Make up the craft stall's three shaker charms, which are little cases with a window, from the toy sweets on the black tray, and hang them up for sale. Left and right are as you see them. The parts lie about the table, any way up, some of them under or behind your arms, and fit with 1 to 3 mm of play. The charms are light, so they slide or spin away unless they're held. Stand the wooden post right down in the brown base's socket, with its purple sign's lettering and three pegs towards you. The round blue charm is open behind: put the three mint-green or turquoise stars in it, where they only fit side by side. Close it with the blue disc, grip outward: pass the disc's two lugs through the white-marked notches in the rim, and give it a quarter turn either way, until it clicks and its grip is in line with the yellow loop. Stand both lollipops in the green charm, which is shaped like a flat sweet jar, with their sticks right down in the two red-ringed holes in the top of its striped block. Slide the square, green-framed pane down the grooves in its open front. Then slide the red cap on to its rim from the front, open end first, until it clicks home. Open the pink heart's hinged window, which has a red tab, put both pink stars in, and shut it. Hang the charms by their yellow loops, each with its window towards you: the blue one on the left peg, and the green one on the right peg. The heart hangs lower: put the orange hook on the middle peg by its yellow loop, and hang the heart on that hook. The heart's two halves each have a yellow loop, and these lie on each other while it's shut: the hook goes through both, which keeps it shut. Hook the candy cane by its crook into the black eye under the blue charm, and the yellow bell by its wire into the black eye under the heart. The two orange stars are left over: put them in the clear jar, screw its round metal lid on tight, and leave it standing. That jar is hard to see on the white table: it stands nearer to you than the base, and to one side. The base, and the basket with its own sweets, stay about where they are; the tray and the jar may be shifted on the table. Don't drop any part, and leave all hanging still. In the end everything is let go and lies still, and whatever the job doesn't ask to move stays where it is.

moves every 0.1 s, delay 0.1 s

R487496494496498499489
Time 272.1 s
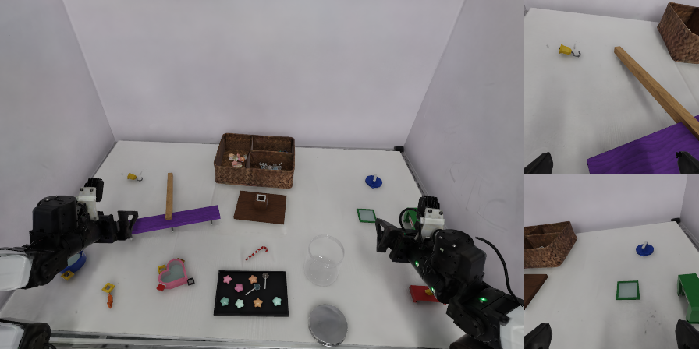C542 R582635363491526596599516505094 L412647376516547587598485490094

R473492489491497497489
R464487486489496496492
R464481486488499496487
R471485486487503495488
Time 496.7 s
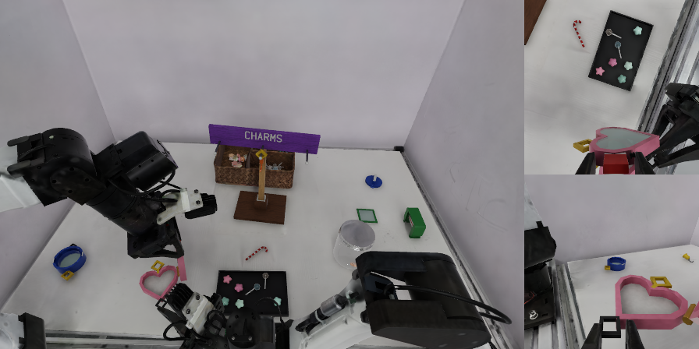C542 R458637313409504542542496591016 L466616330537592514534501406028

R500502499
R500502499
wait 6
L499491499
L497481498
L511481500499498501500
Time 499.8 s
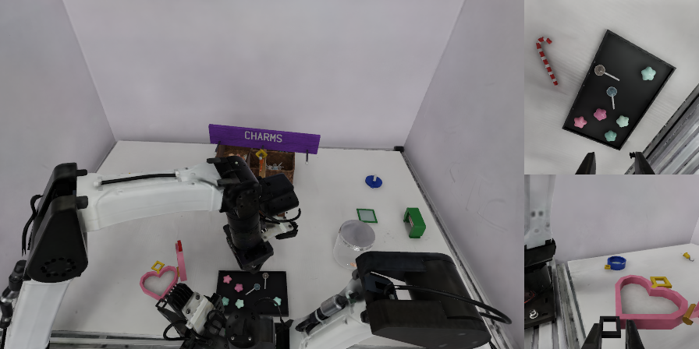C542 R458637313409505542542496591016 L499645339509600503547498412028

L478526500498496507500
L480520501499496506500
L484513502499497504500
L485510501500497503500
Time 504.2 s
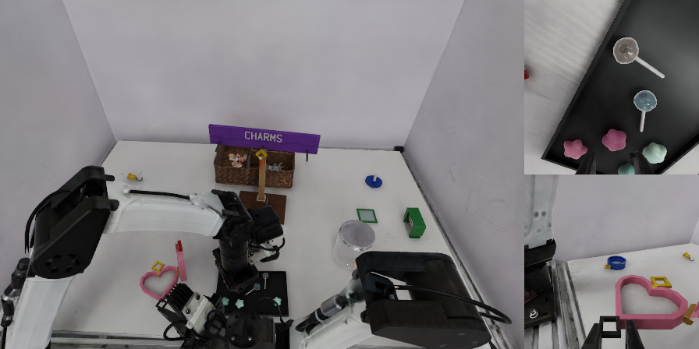C542 R458637313409505542542496591016 L490667339501600500552500414028

L500515501
L500512501
L500509501
L500509501
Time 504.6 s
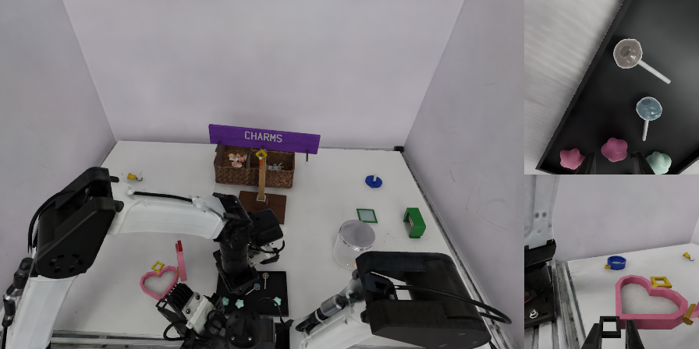C542 R458637313409505542542496591016 L490669339501600500552500414028

L500509501
L499508501
L499505501
hold
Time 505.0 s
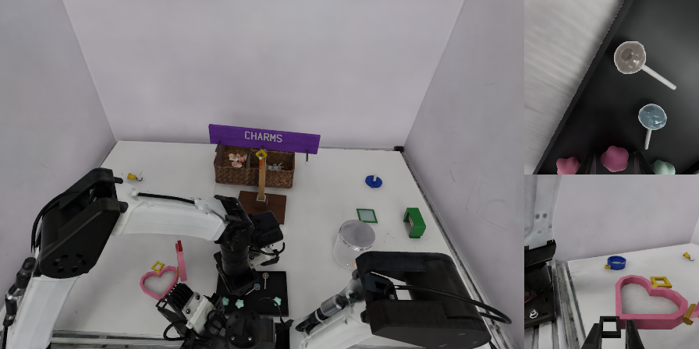C542 R458637313409505542542496591016 L490671339500600500552500414028

hold
hold
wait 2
L500499500500499500484
L500499500500499500484
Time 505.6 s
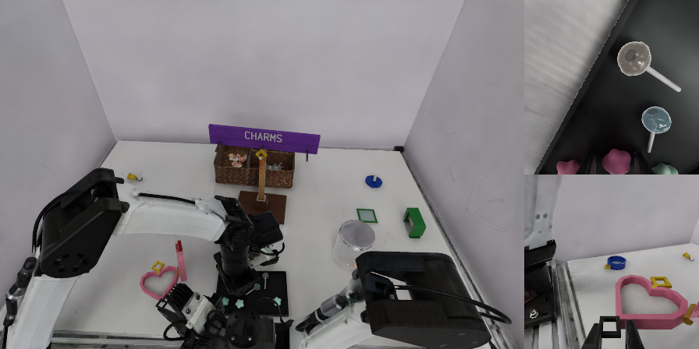C542 R458637313409505542542496591016 L490671339500600500552500415023

L500499500500499500489
hold
hold
hold
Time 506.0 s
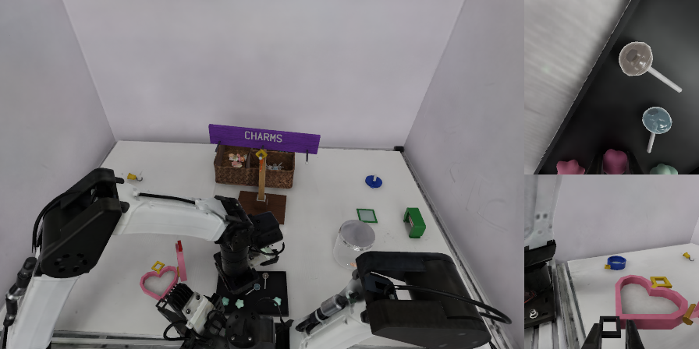C542 R458637313409505542542496591016 L490671339500600500553500415016

L501484500500500499506
L501469500
L501470500
L503471501
L504475502501500497500
L505477502501500497500
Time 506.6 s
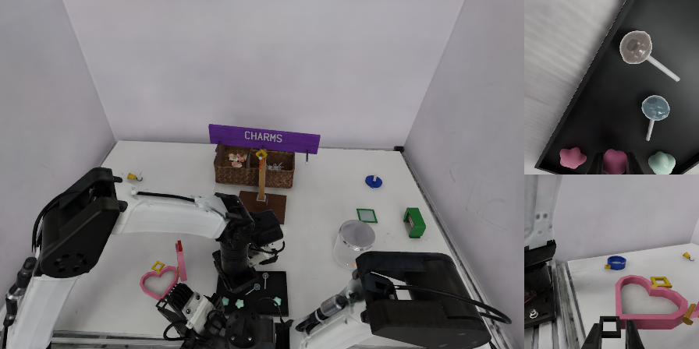C542 R458637313409505542542496591016 L488669339497600499553500415016

L507477503502500496500
L508478503502501495500
L506481502502501496500
L504486501501501497500
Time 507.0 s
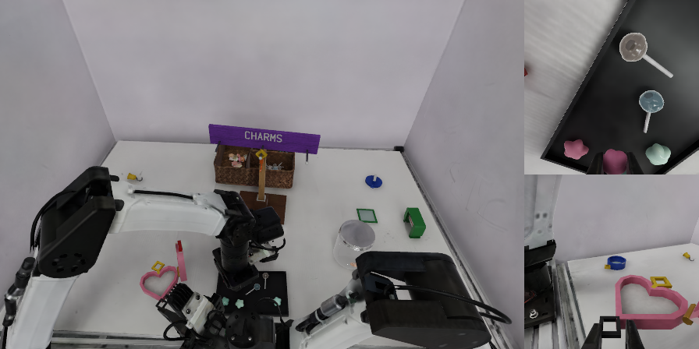C542 R458637313409505542542496591016 L489665339499600500553500415016

L502493501
hold
L499503499
L500504499
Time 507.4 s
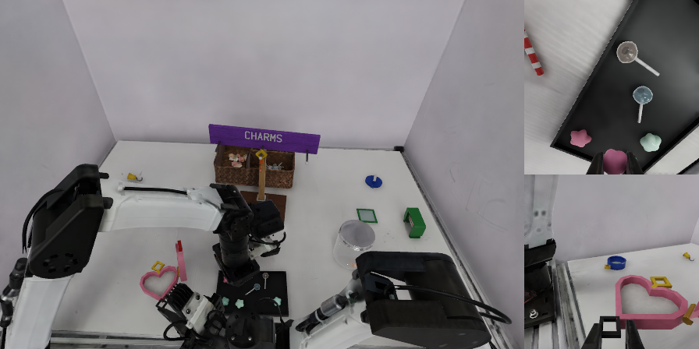C542 R458637313409505542542496591016 L490663340501600501553500415016

L500503500
L500503500
L500503500
L500503500
L500503500
L500503500
L500503500
L492488514502497498500
L485474527503493497500
L478460539504490495500
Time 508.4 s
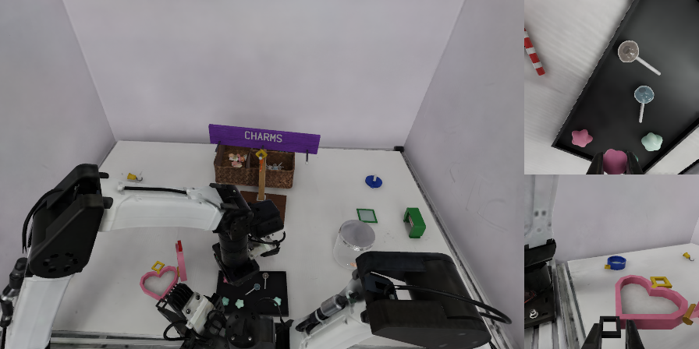C542 R458637313409505542542496591016 L489663341501600501553500416016

L475446543506489493500
L477439542507491491500
L477440537507492492500
L473448528505495494500
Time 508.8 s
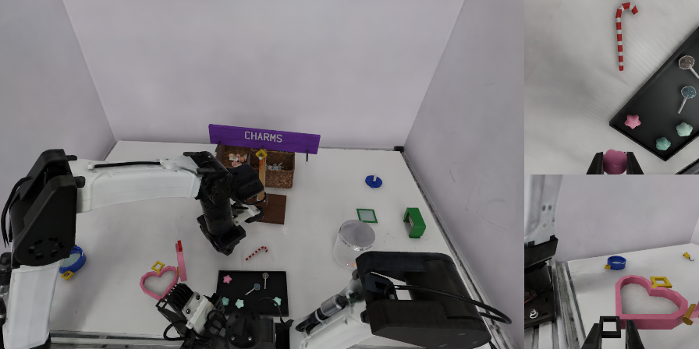C542 R458637313409505542542496591016 L481648357508599507565500424016

L469456520504497496500
L464463506503502498500
L462466496503505498500
L460473484502509499500
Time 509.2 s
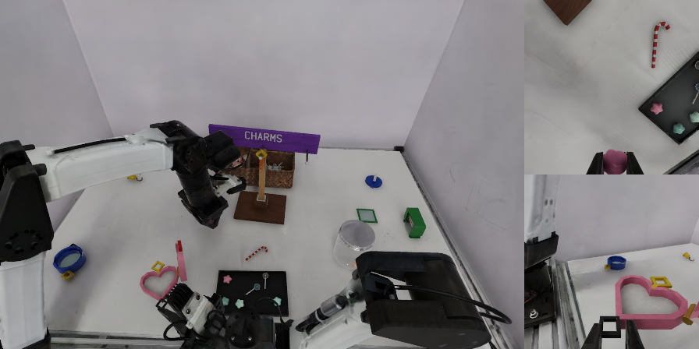C542 R458637313409505542542496591016 L472636363511599511567501426016

L457483473500511501500
L464494472498511503500
L467499468497513503500
L469501466497515503500
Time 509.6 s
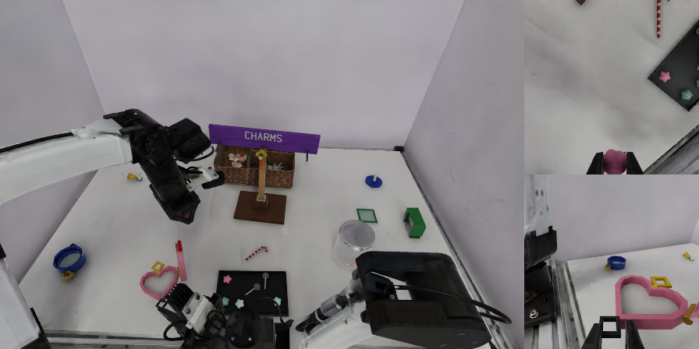C542 R458637313409505542542496591016 L460630357511599513560503420016

L468502463496515503500
L470498460497517503500
L473497457497519503500
L478500460496518503500
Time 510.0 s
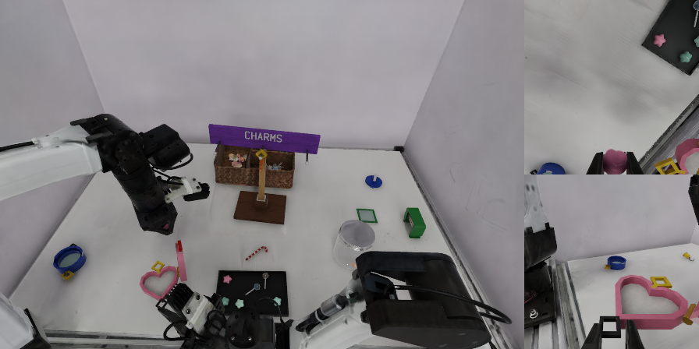C542 R458637313409505542542496591016 L451628348510599511548504412016

L484500457495520504500
L491500453495523505500
L500500452495525506500
L504501455495523506500
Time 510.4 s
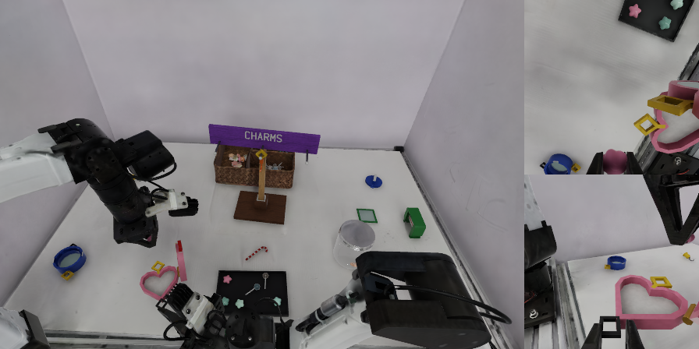C542 R458637313409505542542496591016 L449625337510599508529505404016

L504502463495518505500
L505502472496514505500
L506500479497510503500
L507499483497509503500
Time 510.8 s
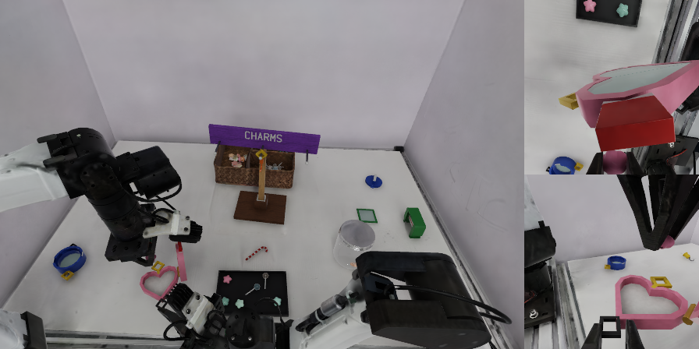C542 R458637313409505542542496591016 L451625328506600503512503401016

L508498486498507502500
L508499489498506502500
L508501489498506502500
L508501490498505502500
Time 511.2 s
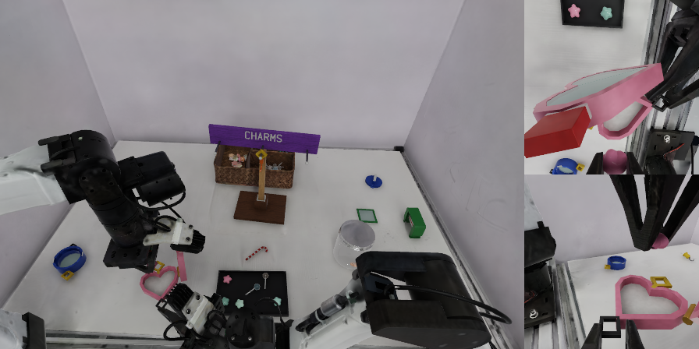C542 R458637313409505542542496591016 L453624325506600503506502400016

L508501490498506502500
L507501492498504502500
L504502494498503502500
L503502496498502502500
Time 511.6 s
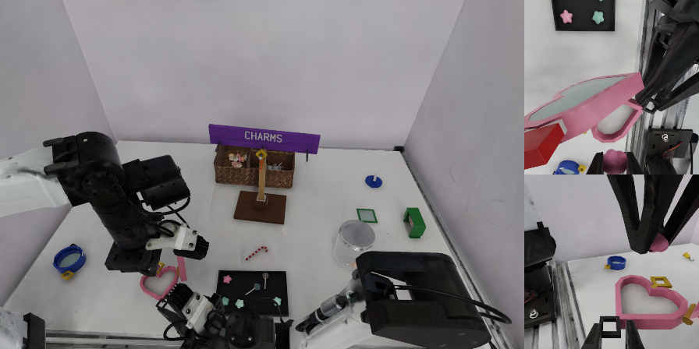C542 R458637313409505542542496591016 L454624323506600502502502400016

L502502496
L502502496
L502502496
L502502497
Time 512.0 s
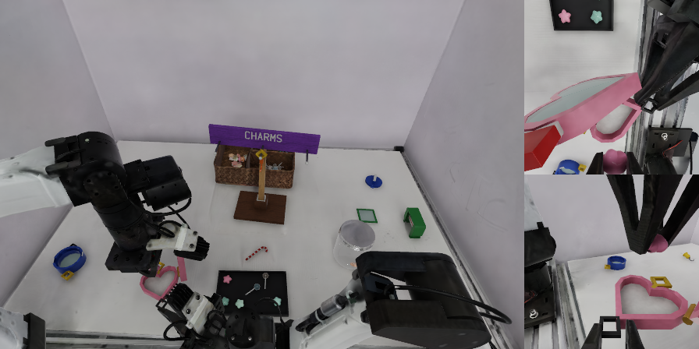C542 R458637313409505542542496591016 L454624323505600502501501400016

L502501498
L501501499
L501500498
hold
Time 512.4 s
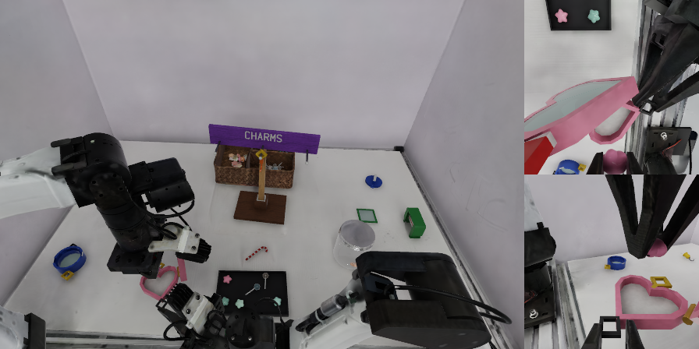C542 R458637313409505542542496591016 L455624322504600501500501400016

hold
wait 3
L499509500
L499517499
L499522499
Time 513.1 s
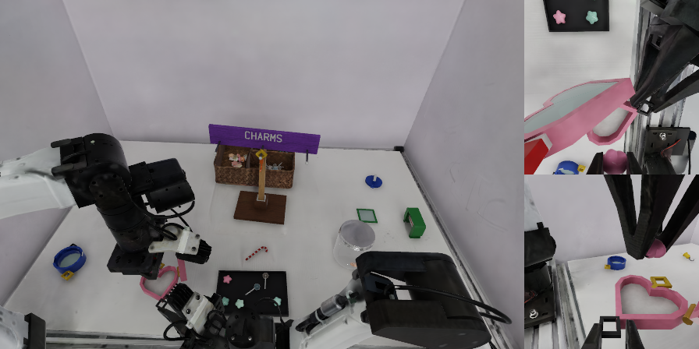C542 R458637313409505542542496591016 L455625322504600500500500400016

L499524499
L501520500
L502516500501499497500
L501514500501499497500
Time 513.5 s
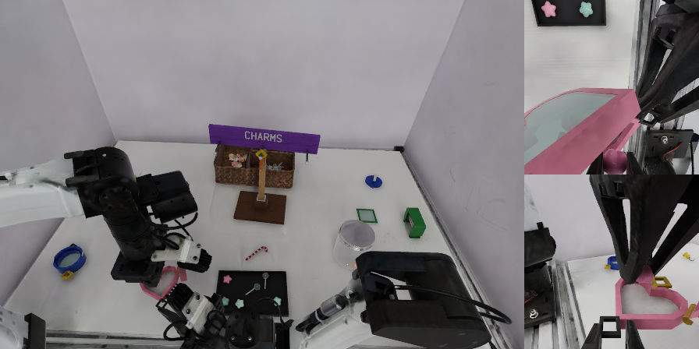C542 R458637313409505542542496591016 L454631321501600499500499400016

L501512500502499497500
L500511500502499497500
L500512500
L499511500
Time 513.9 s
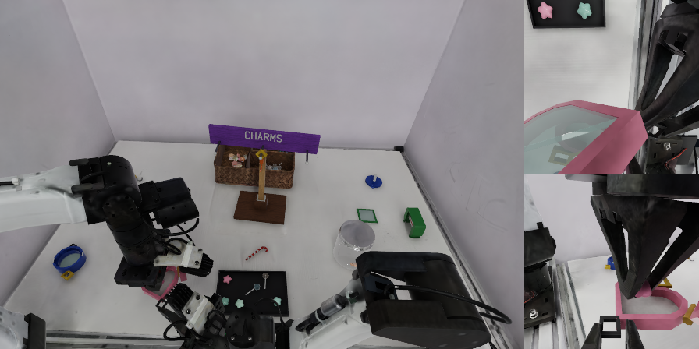C542 R458637313409505542542496591016 L455633321502600499499499400016

L499509500
L499506500
L499504500
L498504500
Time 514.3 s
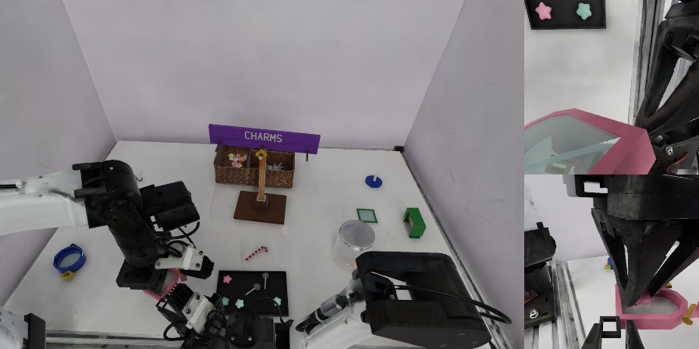C542 R458637313409505542542496591016 L455635321503600499499499400016

L497503499
L497504499
L498502499
L499501500
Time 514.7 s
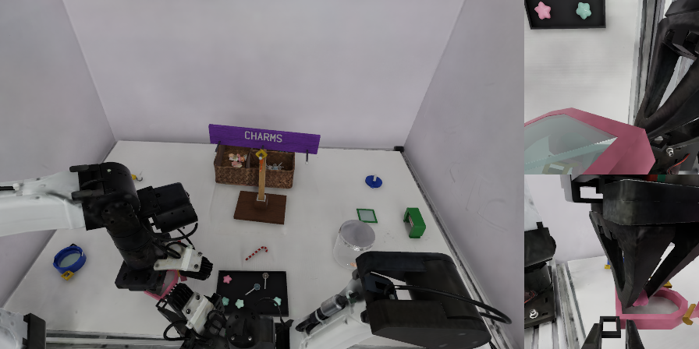C542 R458637313409505542542496591016 L454636321504600500500500400016

L500501501
hold
hold
hold
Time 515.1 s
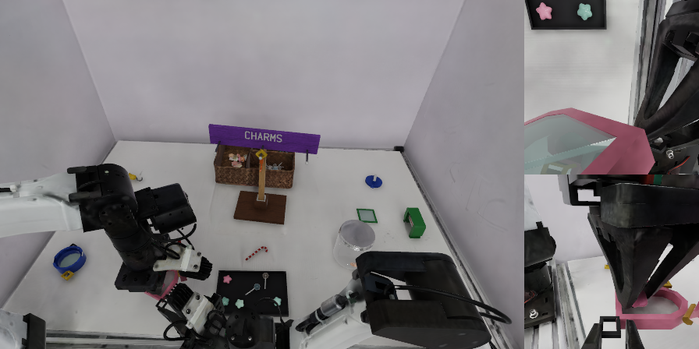C542 R458637313409505542542496591016 L455636321504600500500500400016

hold
L499500501500500501514
hold
hold
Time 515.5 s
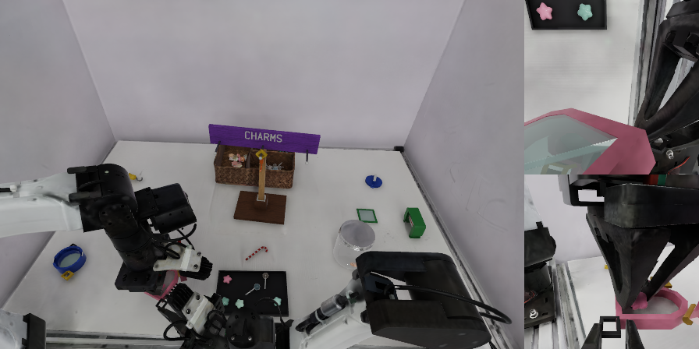C542 R458637313409505542542496591016 L455636321505600500501500400029

L499500501500500501490
L499500501500500501490
L500500501500500501493
hold
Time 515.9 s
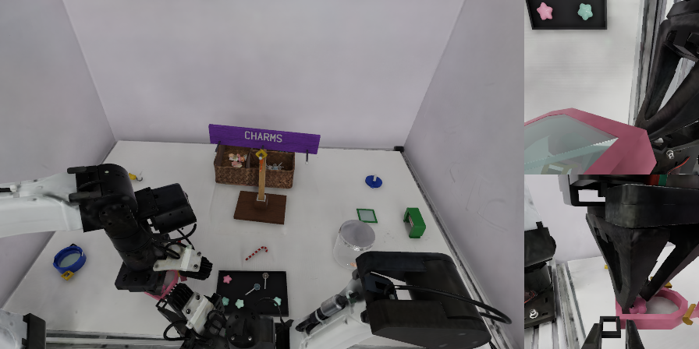C542 R458637313409505542542496591016 L455636321504600501501500400020

hold
hold
hold
hold
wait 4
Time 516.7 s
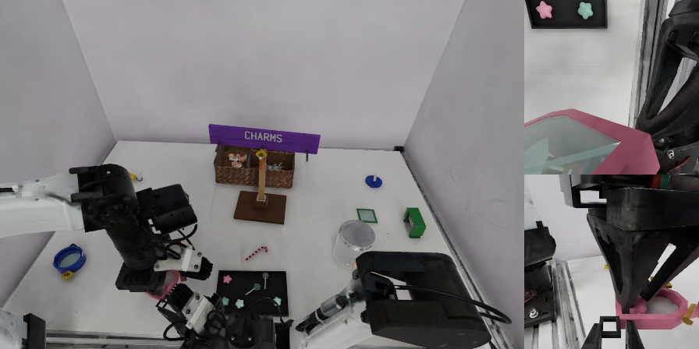C542 R458638313409505542542496591016 L455636321504600500501500400020

hold
L500487501
L499476502
L494469505500497499500
L488470507500494500500
L476477515499487500500
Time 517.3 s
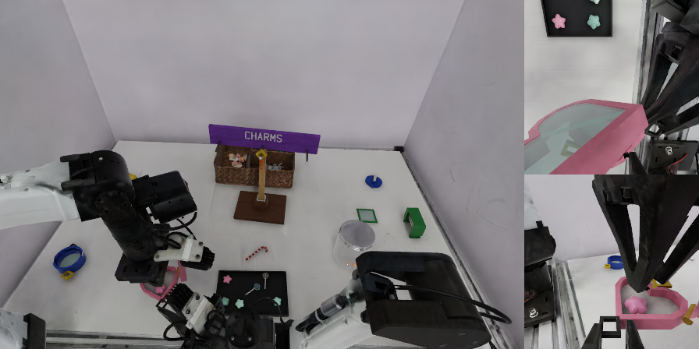C542 R458638313409505542542496591016 L456628324507600502503502400020

L470481522499483500500
L473485529500479498500
L479485532501477496500
L494489534502477494500
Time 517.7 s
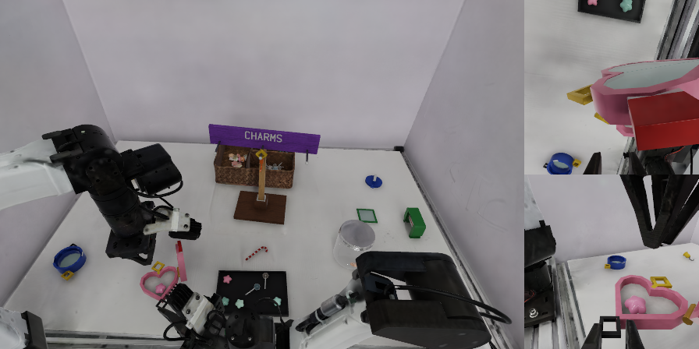C542 R458637313409505542542496591016 L448624333506600503523502403020

L505494537502477494500
L510500528500483495500
L519506529500484496500
L526507530501485495500
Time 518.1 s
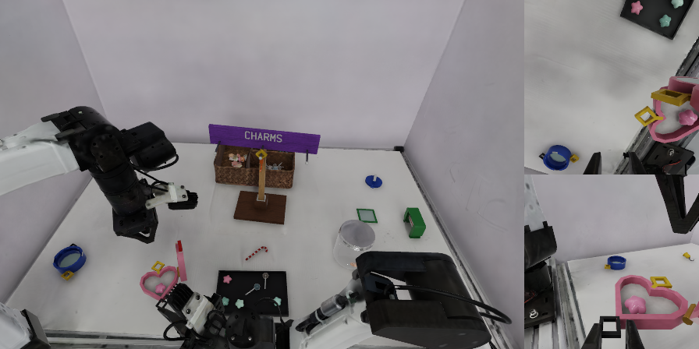C542 R458637313409505542542496591016 L448624342506600505541502409020

L532506534502484493500
L536508536503484493505
L537509535503484493505
L539508533503485493500
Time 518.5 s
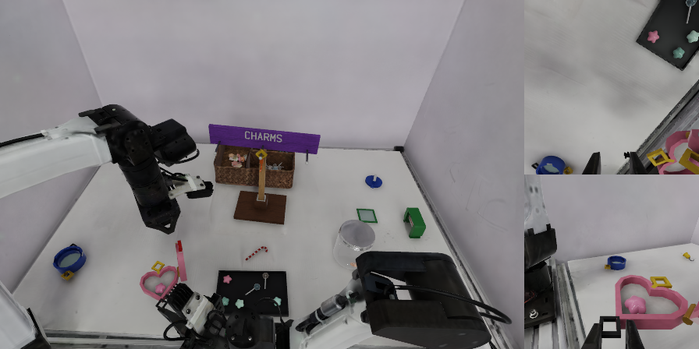C542 R458637313409505542542496591016 L457627352508599507553501415024

L540510531503487494500
L540512530503489495500
L533509522503492495500
L531510516503497496500
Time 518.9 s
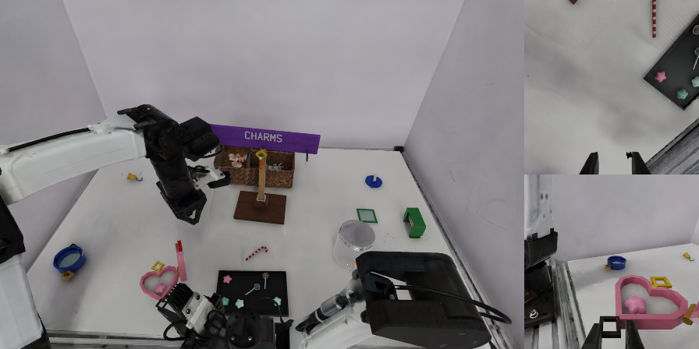C542 R458637313409505542542496591016 L467632361509599508562500422024

L529511511503501497500
L528512505503508498500
L525516499502513500500
L519517492502519501500
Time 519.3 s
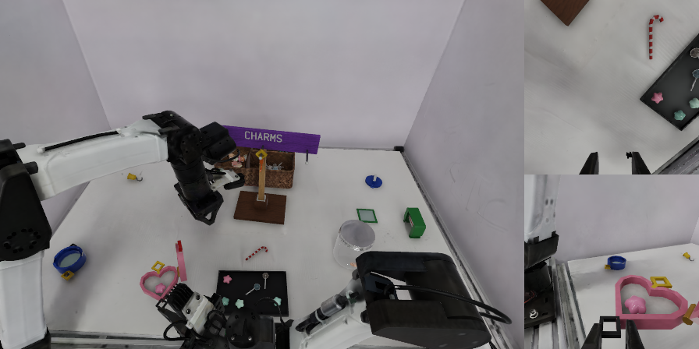C542 R458637313409505542542496591016 L473637362510599508560500420024

L515517488502524502500
L513518484501527502500
L510524480500529504500
L508528478499530505500
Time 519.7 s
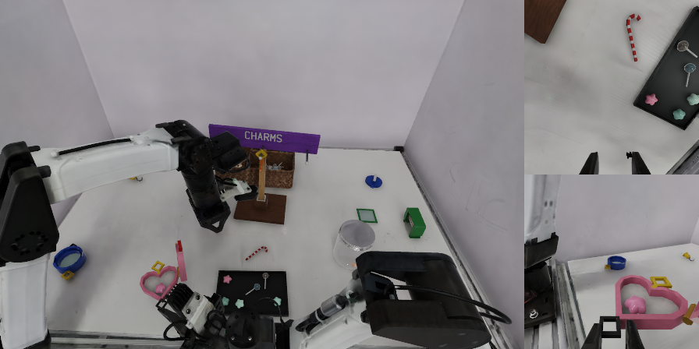C542 R458637313409505542542496591016 L478640359510599507542502409024

L507529478499530506500
L507528479499530505500
L507528479500530505500
L506526480500528505500
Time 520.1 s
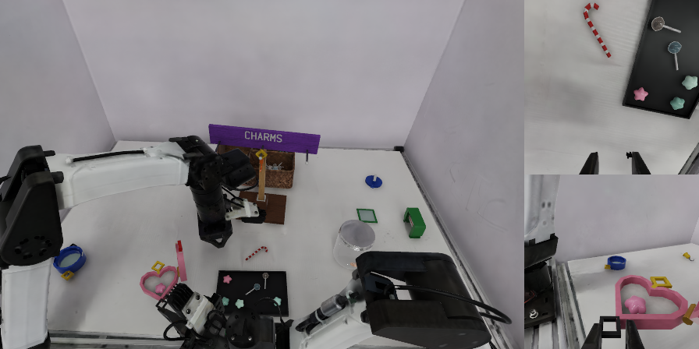C542 R458637313409505542542496591016 L480646353507600503516502401024

L505524481500526505500
L504522484499522504500
L501518489499516503500
L499516490499513503500
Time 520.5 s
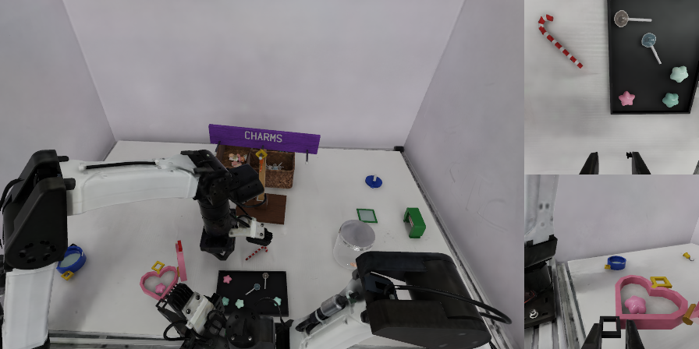C542 R458637313409505542542496591016 L482650349504600502495502400024

L499515490499512503500
L499515488499512503500
L500517487499513503500
L499517488499513503500
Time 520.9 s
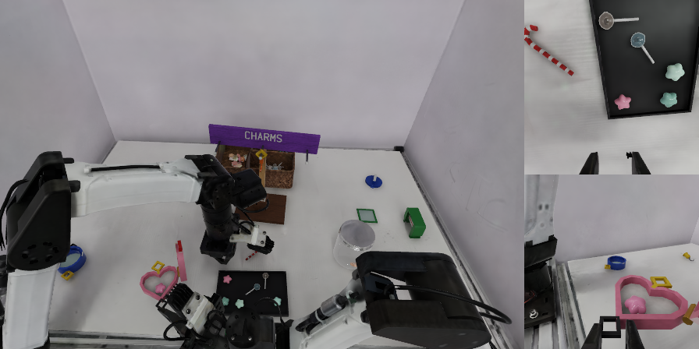C542 R458637313409505542542496591016 L483652348503600502488502401024

L499516489499512503500
L498514491499509503500
L497512493499506503500
L496511494499504503500
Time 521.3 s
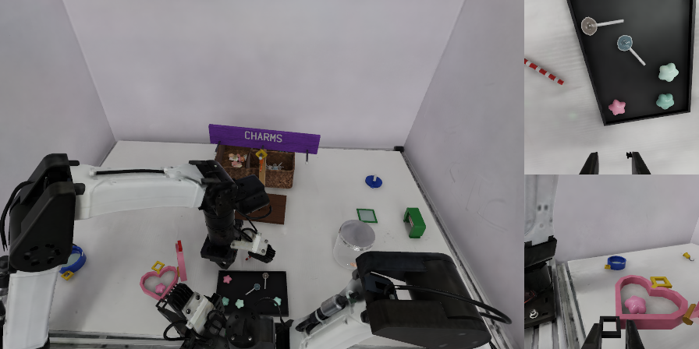C542 R458637313409505542542496591016 L484654346502600501480502402024

L496510494499503502500
L496509494499503502500
L496508494499503502500
L497507495499503502500
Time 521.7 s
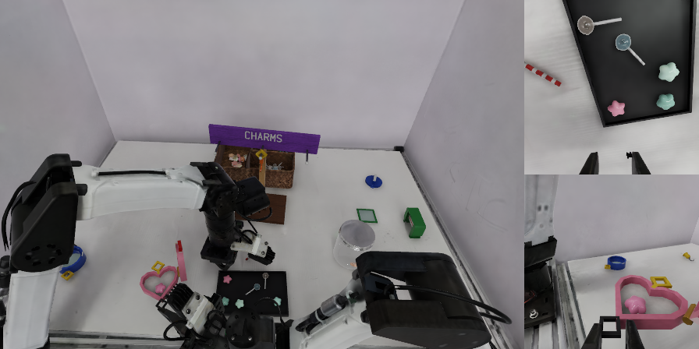C542 R458637313409505542542496591016 L483655345501600501478501402024

L498504497
L499502499
hold
hold
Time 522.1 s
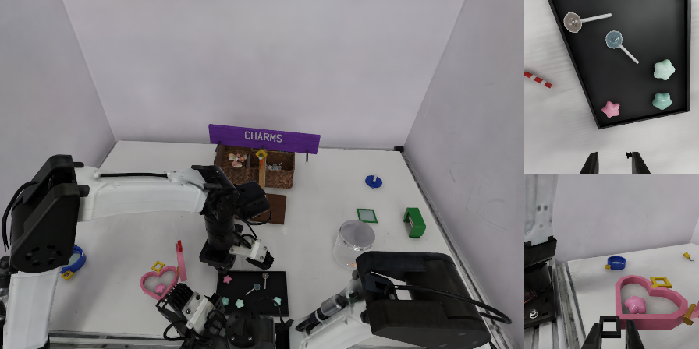C542 R458637313409505542542496591016 L483656345500600500476500403024

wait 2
L501511500
L503521501500499500500
L503520501
L504521502
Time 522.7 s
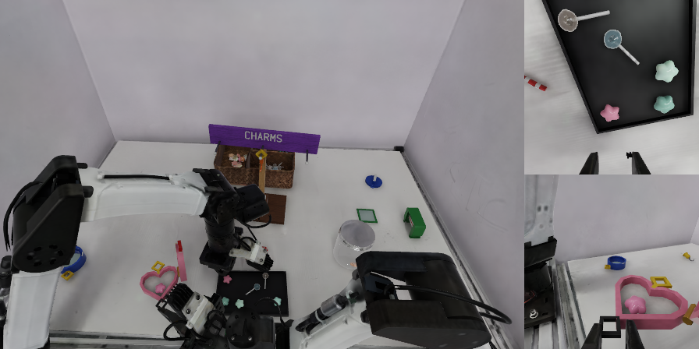C542 R458637313409505542542496591016 L482661344499600500476499403024

L506517503
L506514502501498498500
L504514503
L503512503
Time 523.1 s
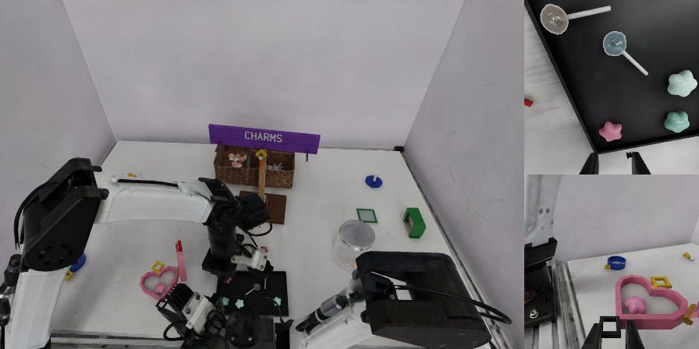C542 R458637313409505542542496591016 L483666345499600500476500403024

L502510504
L502507504
L501507504
L500507504
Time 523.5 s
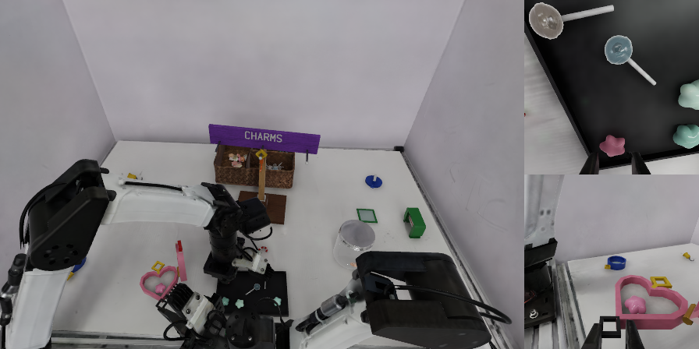C542 R458637313409505542542496591016 L484668345500600500476500403024

L500509503
L500509503
L500506503
L500503503
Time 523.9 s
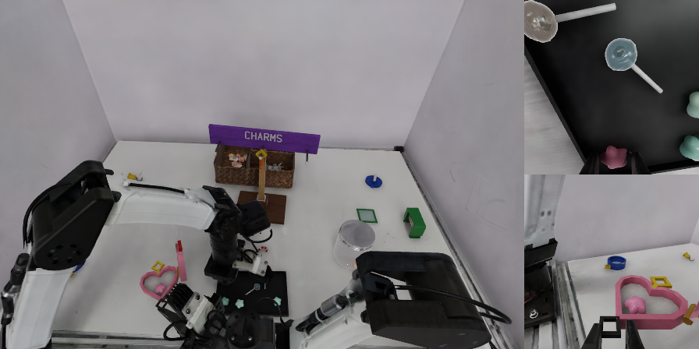C542 R458637313409505542542496591016 L484671345500600500476500403024

L500500503
L500500503
L499500503
hold
hold
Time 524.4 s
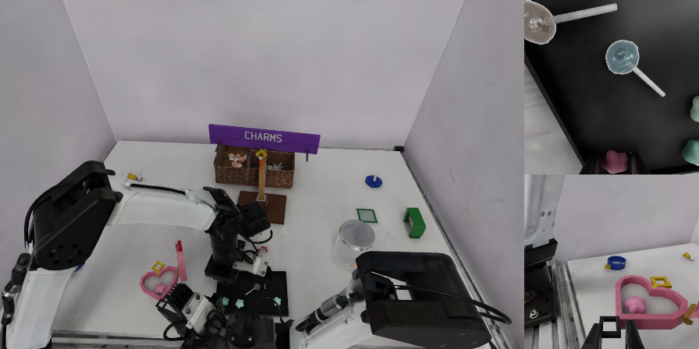C542 R458637313409505542542496591016 L484671345500600500476500403024

hold
hold
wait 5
L500499500500499500488
L500499500500499500488
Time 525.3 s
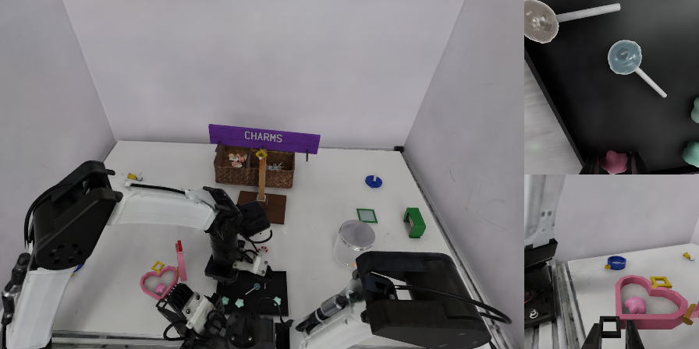C542 R458637313409505542542496591016 L484671345500600500477500403022

L500499500500499500492
hold
hold
hold
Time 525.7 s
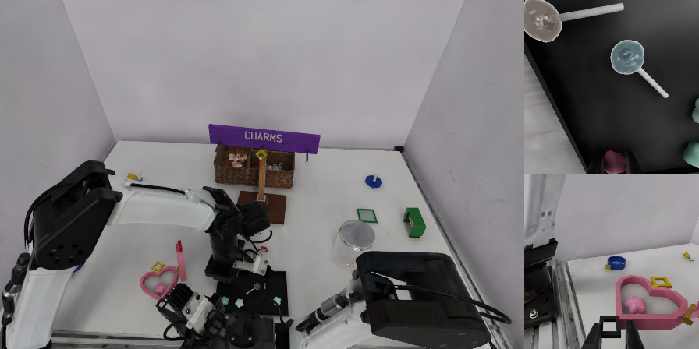C542 R458637313409505542542496591016 L484671346500600500478500402016

L501484500500500500506
L500469500
L501470500
L503471501
L504476502502501497500
L504479502502501497500
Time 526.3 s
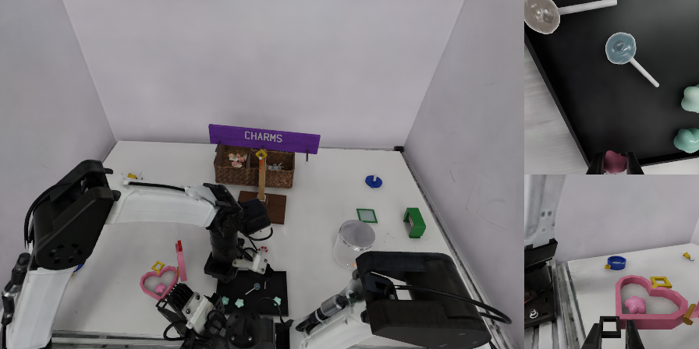C542 R458637313409505542542496591016 L483669345497600499478498402016

L506479503502501496500
L506479503502501496500
L506480503502501496500
L505484503502501496500
